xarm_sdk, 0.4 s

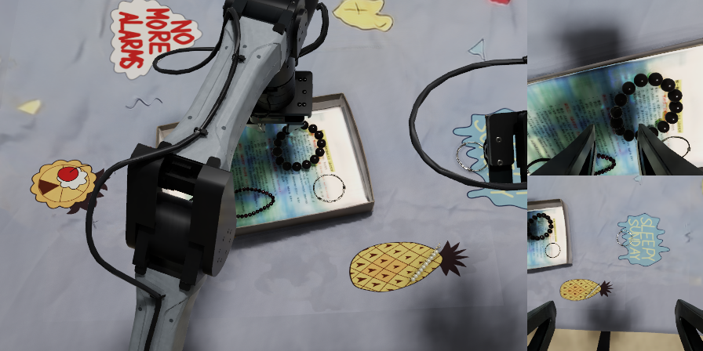R 276 -238 553, 45 2 -89, 4 -100 0, 98. L 439 27 329, 1 -1 -100, -7 -100 1, 35. Camera 0 18 1122, 41 3 -91, -3 -100 -5
right.set_servo_cartesian([276.0, -237.6, 553.4, -179.8, -26.8, 2.0])
right.set_gripper_position(850)
left.set_servo_cartesian([439.4, 26.6, 329.4, 179.7, -0.4, -4.1])
left.set_gripper_position(305)

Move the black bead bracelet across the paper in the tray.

left.set_servo_cartesian([432.1, 25.4, 318.8, 180.0, 2.2, -4.1])
left.set_gripper_position(296)
